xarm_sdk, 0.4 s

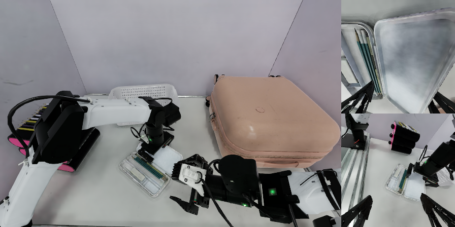R 136 -20 149, 35 83 -42, 92 -24 30, 91. L 300 57 40, 2 -3 -100, 80 -60 4, 91. Camera -88 6 601, 75 0 -66, 2 -100 2
right.set_servo_cartesian([135.5, -19.5, 149.0, 144.3, -58.7, 107.2])
right.set_gripper_position(843)
left.set_servo_cartesian([299.5, 56.9, 40.3, 177.7, 0.8, 53.3])
left.set_gripper_position(846)

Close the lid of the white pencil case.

right.set_servo_cartesian([132.9, -30.0, 123.2, 148.6, -54.8, 102.5])
right.set_gripper_position(850)
left.set_servo_cartesian([241.6, 98.4, 97.6, 175.6, 1.0, 53.7])
left.set_gripper_position(850)
